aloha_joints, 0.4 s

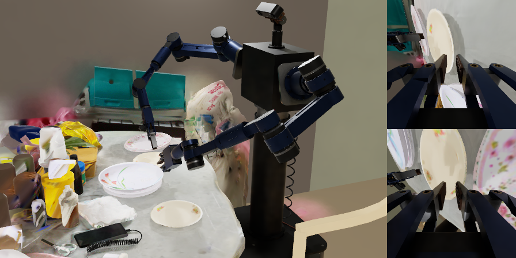R joints 153 -31 84 -32 44 2, 440 -219 56, -3 67 -74, -9 -74 -66, 17. L joints 26 62 -73 25 -19 3, 467 -19 44, 13 -80 -59, 0 60 -80, 17. Camera 935 1678 851, -32 -88 -34, -94 34 0
[0.454, 1.085, -1.275, 0.438, -0.323, 0.049, 0.22, 2.667, -0.546, 1.457, -0.554, 0.774, 0.028, 0.23]

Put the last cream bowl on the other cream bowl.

[0.460, 1.136, -1.223, 0.432, -0.324, 0.059, 0.24, 2.667, -0.546, 1.457, -0.554, 0.774, 0.028, 0.25]
